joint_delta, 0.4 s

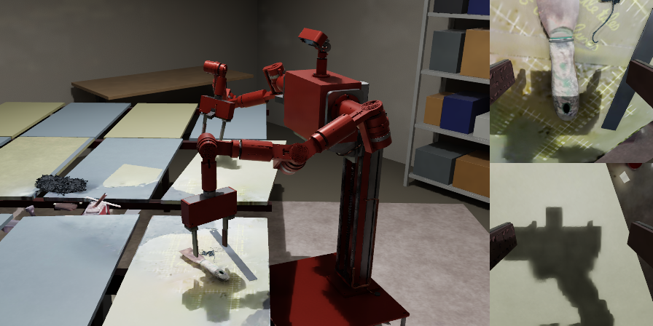R joints 156 -48 -104 -112 79 141 12, 318 -417 143, 21 4 -98, 58 -81 9, 94. L joints -158 -80 127 -36 -38 97 61, 583 449 74, 0 0 -100, -96 -28 0, 94. Camera 946 1738 827, -32 -88 -34, -94 34 0

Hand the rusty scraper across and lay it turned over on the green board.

L488488501553502477510464
